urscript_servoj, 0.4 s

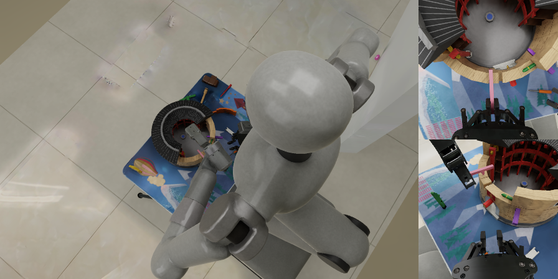R joints 9 54 -90 -92 30 -19 -15, 194 -84 84, 46 68 -57, 83 -56 0, 19. L joints -22 29 82 -109 -97 22 77, 227 38 118, 24 -4 -97, -21 -98 -1, 5. Camera 14 285 1431, 19 -23 -95, -78 -63 0
servoj([0.1588, 0.9419, -1.5708, -1.6130, 0.5152, -0.3284, -0.2704]) # right
rq_move(186) # right
servoj([-0.3814, 0.5006, 1.4384, -1.8949, -1.6880, 0.3912, 1.3427]) # left
rq_move(238) # left

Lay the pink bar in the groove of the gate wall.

rq_move(189) # right
servoj([-0.3882, 0.4496, 1.4332, -1.8445, -1.6788, 0.3876, 1.3356]) # left
rq_move(255) # left
